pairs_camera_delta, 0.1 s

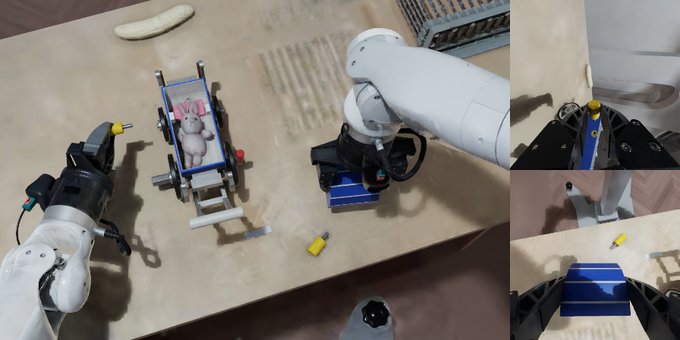R 152 16 977, 1 53 85, -99 10 -6, 77. L -222 -54 977, 19 -80 56, -5 -58 -81, 17. Camera 1003, 0 -36 -93

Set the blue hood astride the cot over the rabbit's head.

R: position x=-13 y=-13 z=-8 rotation rx=-0.3 ry=+1.7 rz=+8.5 grip=-15 | L: position x=+0 y=+0 z=+0 grip=-15
